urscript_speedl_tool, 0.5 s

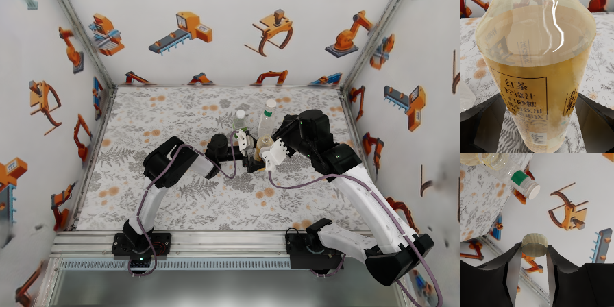R 191 643 481, -35 56 75, -56 -77 32, 29. L 143 861 486, 100 -3 9, 10 3 -99, 80. Camera 945, 1 87 50, 100 -1 0

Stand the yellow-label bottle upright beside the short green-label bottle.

speedl(in_tool([0.000, 0.000, 0.000, 0.00, 0.00, 0.00]), a=5) # right
rq_move(187) # right
speedl(in_tool([-0.001, 0.000, 0.001, 0.00, 0.00, 0.00]), a=5) # left
rq_move(74) # left
